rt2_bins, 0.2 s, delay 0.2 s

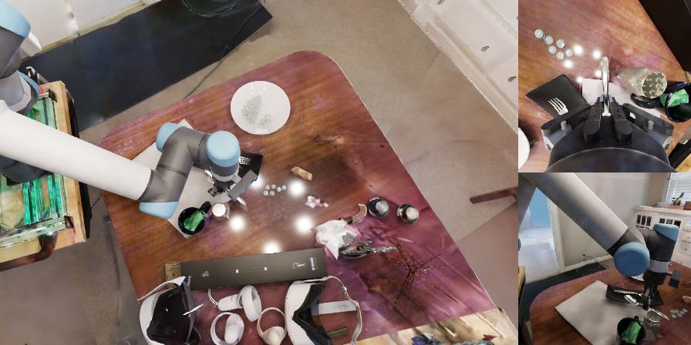R 594 -272 74, -11 -7 -99, -84 -53 13, 9. Camera 637 -489 948, 8 26 -96, 96 -29 0

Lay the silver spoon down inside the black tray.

0 131 145 127 133 124 150 255
